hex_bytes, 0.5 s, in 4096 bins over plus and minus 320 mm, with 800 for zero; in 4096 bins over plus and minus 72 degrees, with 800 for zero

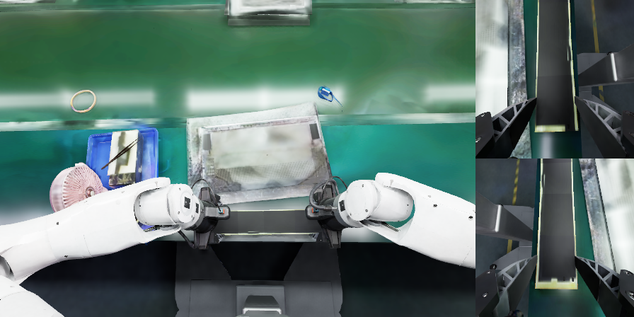R 150 801 123, -34 94 -1, -1 0 100, 62. L -98 802 124, 34 94 -1, -1 0 -100, 62. Camera 832, -6 93 36, 100 6 0

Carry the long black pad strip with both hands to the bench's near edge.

7EC7FE8248008008005B87F07FC8268008008005D8
